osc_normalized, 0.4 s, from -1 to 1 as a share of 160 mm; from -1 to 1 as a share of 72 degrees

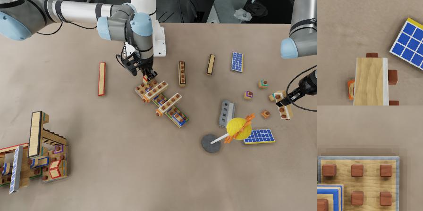R 331 7 65, -3 4 -100, -78 -63 -1, 32. L 543 599 152, 0 -1 -100, 49 -87 1, 44. Camera 800 5 697, -43 7 -90, 6 100 5

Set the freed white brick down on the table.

[0.000, 0.001, 0.003, 0.000, 0.000, 0.000, 0.98, 0.000, 0.000, 0.000, 0.000, 0.000, 0.000, 0.93]
